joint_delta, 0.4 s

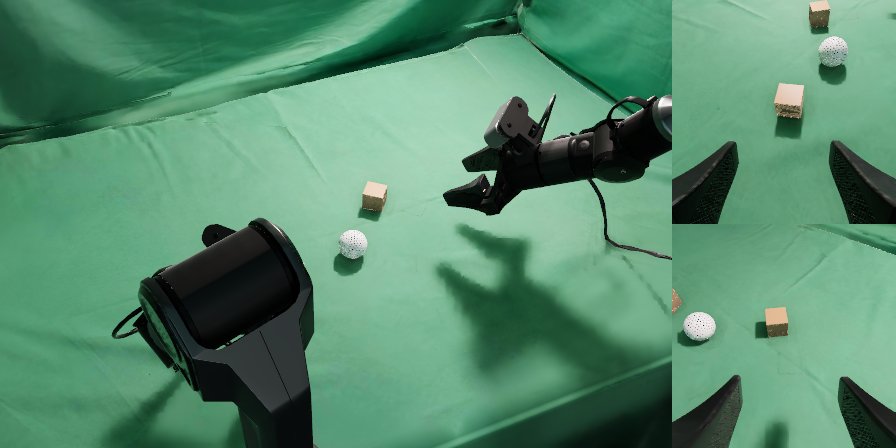R joints 20 100 -38 -41 -28 23, 364 -95 83, 62 55 -56, 66 -75 0, 71. L joints 12 87 -24 82 -39 -30, 298 234 66, 60 -54 -59, -71 -70 -9, 70. Camera -288 377 784, 65 -28 -71, -39 -92 0

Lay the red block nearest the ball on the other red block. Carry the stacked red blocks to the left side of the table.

R506597407454455518499 L521590424589419465499
